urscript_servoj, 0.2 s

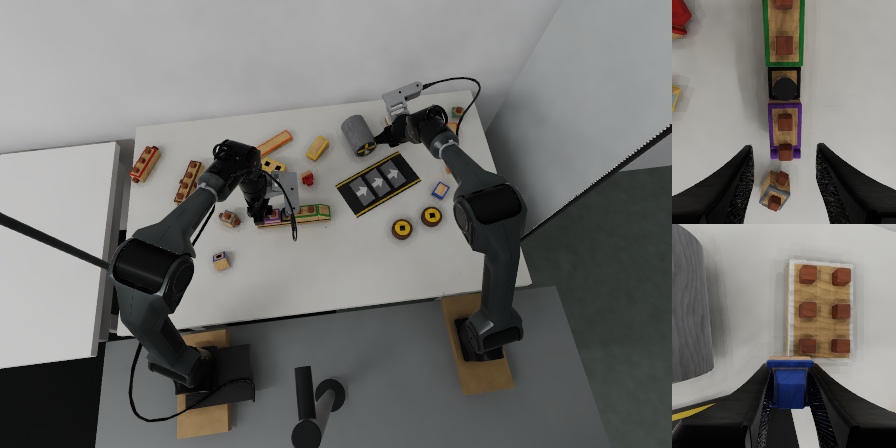R joints 8 125 -95 -7 44 -3, 525 -213 54, 37 -6 -93, 22 -96 15, 30. L joints -29 108 -83 -2 66 64, 338 148 98, 0 0 -100, -100 -2 0, 49. Camera -46 -5 908, 37 -2 -93, -9 -100 -2
servoj([0.1470, 2.1782, -1.6535, -0.1255, 0.7646, -0.0529]) # right
rq_move(172) # right
servoj([-0.4986, 1.8832, -1.4529, -0.0267, 1.1583, 1.1088]) # left
rq_move(122) # left

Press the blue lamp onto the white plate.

servoj([0.1306, 2.1804, -1.6797, -0.1209, 0.7381, -0.0567]) # right
rq_move(255) # right
